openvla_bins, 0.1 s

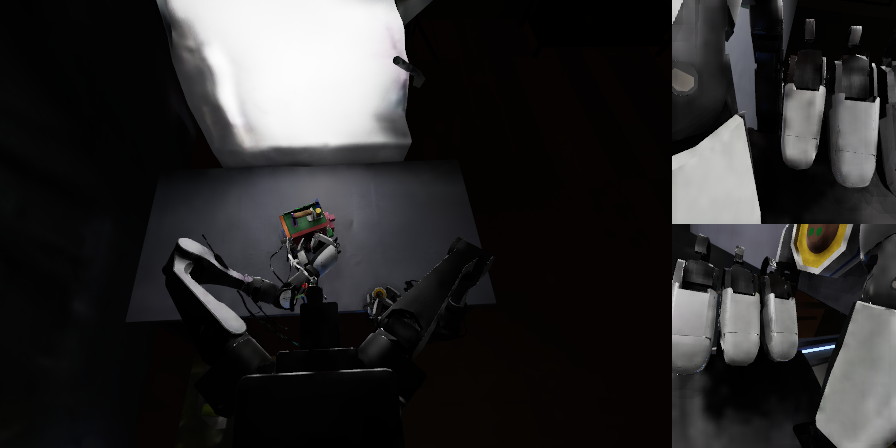R 141 230 1216, -28 -29 92, 93 -32 18, 44, tips 38 109 72, 41 38 79, 24 76 9, 40 74 -4, 55 72 -17. L -81 48 1207, -24 -26 94, 92 -37 13, 20, tips 32 -94 72, 32 -47 74, 19 -71 12, 33 -72 -1, 47 -71 -13. Camera 1194, 1 -48 -88

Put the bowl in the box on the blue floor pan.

128 127 126 128 128 128 0 128 128 128 128 128 128 128 128 128 128 128 128 128 128 128 128 128 128 128 128 128 0 128 128 128 128 128 128 128 128 128 128 128 128 128 128 128
